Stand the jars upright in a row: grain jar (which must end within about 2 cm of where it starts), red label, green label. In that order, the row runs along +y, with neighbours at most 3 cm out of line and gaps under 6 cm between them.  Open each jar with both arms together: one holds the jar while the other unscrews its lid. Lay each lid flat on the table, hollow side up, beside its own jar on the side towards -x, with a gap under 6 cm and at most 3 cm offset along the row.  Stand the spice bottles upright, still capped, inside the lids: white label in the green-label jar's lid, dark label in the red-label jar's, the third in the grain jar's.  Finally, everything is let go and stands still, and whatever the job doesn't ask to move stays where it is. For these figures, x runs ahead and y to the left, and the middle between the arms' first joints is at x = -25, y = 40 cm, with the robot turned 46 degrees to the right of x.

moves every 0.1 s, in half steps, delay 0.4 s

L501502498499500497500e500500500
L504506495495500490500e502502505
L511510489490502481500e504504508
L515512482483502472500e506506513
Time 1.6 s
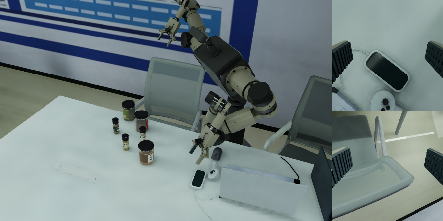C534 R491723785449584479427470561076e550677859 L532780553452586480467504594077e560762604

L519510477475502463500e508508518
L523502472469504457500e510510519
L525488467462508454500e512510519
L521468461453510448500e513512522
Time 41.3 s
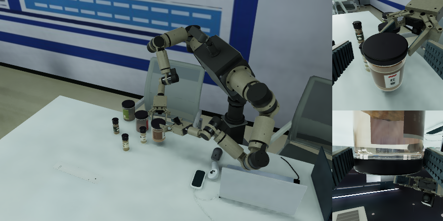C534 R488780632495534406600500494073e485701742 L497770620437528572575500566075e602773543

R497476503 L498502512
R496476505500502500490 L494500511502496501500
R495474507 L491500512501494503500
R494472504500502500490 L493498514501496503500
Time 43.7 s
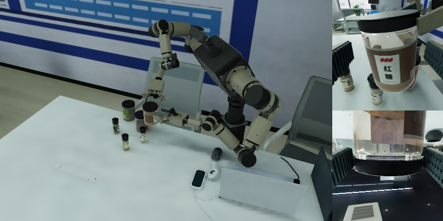C534 R477756639480534408598500479073e492677748 L484760631414508551551502586075e602790575

R494498500 L497492503e502506535
R494498500500502500490 L497492503501496503500
R494498500 L497494501
R494498500 L499496502502498501500
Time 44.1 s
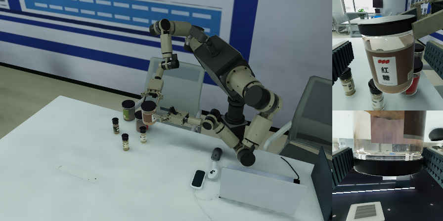C534 R474755639478534409597500477073e494675747 L483758631412505547547501588075e603791581

R493498502 L497494501504496501500
R496498500500502500490e511494493 L497496501
R496498500e514492490 L499496502502498501500
L498496499
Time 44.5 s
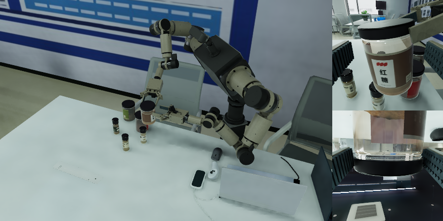C534 R473755639477534409597500476073e494675747 L482756632411504545545501589075e603792586

R496498500 L498496499499498502500
R496498500 L497496501501496503500
R496498500500502500490 L499498502
R496498500 L499496502
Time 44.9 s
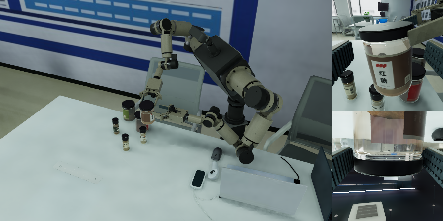C534 R472754640477534409597500475073e496674746 L482755632410502543543500590075e603792589

R496498499 L497496501500498500500e503500527
R496498500 L497496501501496503500e505500532
R496498500 L499496502
R496500499501502498490e509496493 L500498500
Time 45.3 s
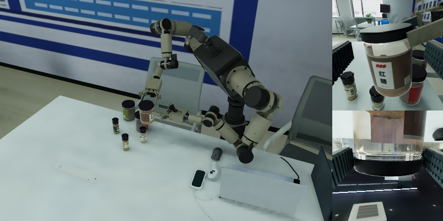C534 R471754640476534409597500474072e496674746 L482754632409501542542500591075e604792591

Re512496492
Le503500514
Le503500514
hold
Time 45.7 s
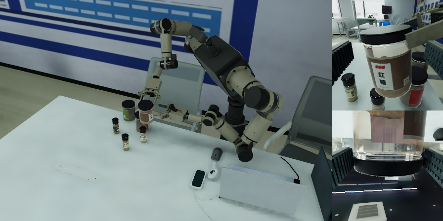C534 R470754640475534409596500474072e496674746 L481753632408500540540500592075e604792595

hold
hold
hold
hold
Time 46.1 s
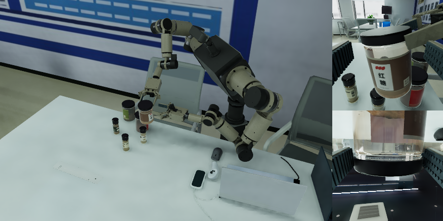C534 R470754640475535410596500474072e497673745 L481753632408500540540500592075e604792596

hold
hold
L492508504
R500500500497500501490 L483516504
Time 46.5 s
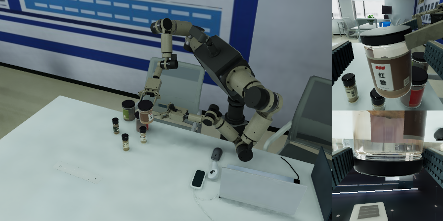C534 R470754640475535409596500474072e497673745 L481753632408500540540500592075e604792596

L481518506
L483516504e498498516
R500500500497500501490 L485514505e498498516
L488514504
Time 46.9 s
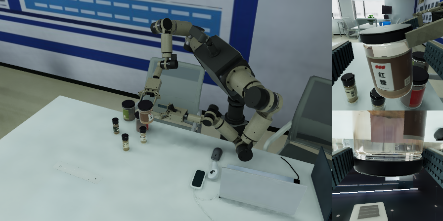C534 R470754639475534409596500474072e497673745 L480755632408500540540500592075e604792597

L488512504
L488512504
R500500500497500501490 L493508502
L493502502
